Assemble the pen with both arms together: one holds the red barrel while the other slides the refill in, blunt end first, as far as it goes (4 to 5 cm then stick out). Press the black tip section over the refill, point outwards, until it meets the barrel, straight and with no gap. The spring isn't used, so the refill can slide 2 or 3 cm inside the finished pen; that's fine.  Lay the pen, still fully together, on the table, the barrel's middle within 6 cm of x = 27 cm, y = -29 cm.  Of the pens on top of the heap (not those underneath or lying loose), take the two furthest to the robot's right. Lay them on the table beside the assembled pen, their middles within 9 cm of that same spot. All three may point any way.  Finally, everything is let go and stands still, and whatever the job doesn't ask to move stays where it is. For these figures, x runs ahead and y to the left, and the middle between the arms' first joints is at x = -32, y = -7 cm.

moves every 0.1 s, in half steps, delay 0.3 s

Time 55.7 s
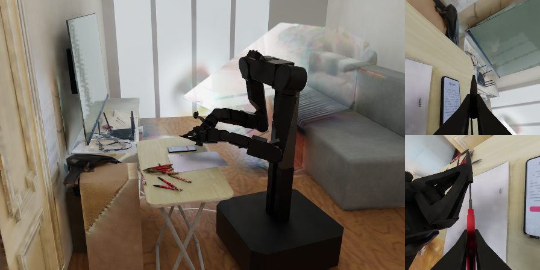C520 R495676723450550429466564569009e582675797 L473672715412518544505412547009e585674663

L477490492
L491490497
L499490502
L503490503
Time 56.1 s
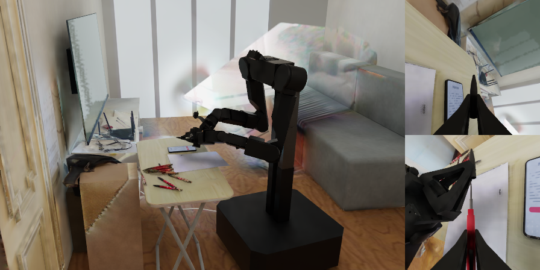C520 R495676723450550429466564569009e582675797 L470673714413520545504412548009e582673662

L501488503
L503488503
L504488501
L502488501
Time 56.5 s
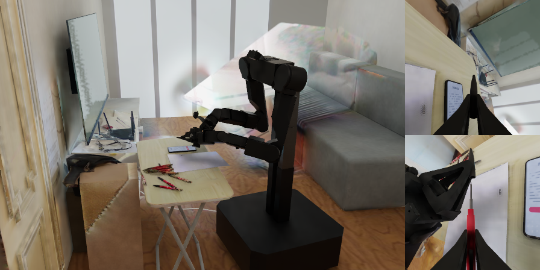C520 R495676723450550429466564569009e582675797 L470673714413520545505412547009e582673662

L497490501
L494490500
L494488500
L494490498
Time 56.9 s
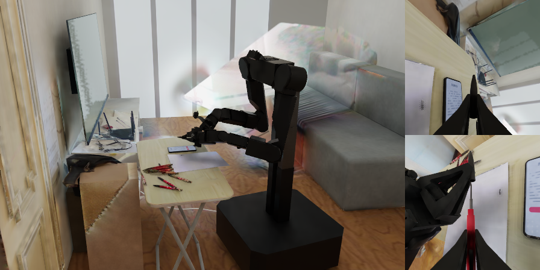C520 R495676723450550429466564569009e582675797 L471673715413519545505412547009e584673663

L494490498
L494490500
L494490500
L494490500
L494490498
L494492498
L494492498
L494492498
L494492498
L494492498
L494492498
L496494499
L498496499
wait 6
L503498503
L507498505
L509496505
L509498505
L511502504
L512506507
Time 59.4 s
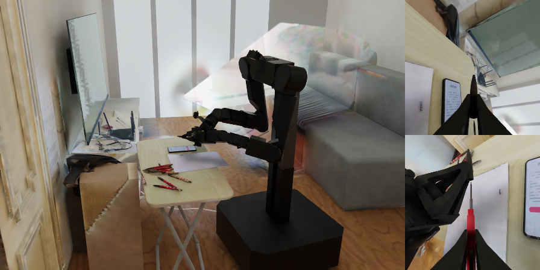C520 R495676723450550429466564569009e582675797 L471671715412518544505412547009e584673663

L511506506
L507506505
L505506504
L506508502
